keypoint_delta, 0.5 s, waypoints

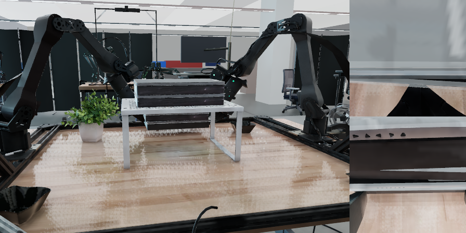R 134 220 1059, -60 79 -12, -20 -1 98, 79. L -130 216 1047, 51 85 13, 22 1 -98, 0. Camera 266, 0 19 98, 100 0 0

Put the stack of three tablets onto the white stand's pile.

R495451498496498496490493504 L507452496507495500508495500
